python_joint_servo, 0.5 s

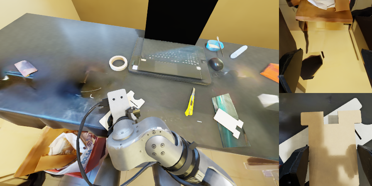R joints -31 1 42 -11 76 54 -82, 239 41 57, 55 14 -82, 27 -96 1, 64. L joints -40 107 -99 13 10 -9 -13, 95 463 39, 6 33 -94, -98 20 1, 78. Camera 153 3 381, 45 -6 -89, -4 -100 5
right.servo_j([-0.544, 0.011, 0.726, -0.191, 1.328, 0.941, -1.425])
right.gripper.move(0.064)
left.servo_j([-0.690, 1.875, -1.719, 0.226, 0.176, -0.156, -0.232])
left.gripper.move(0.078)

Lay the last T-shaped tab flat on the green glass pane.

right.servo_j([-0.377, -0.176, 0.633, -0.464, 1.396, 0.946, -1.477])
right.gripper.move(0.053)
left.gripper.move(0.080)
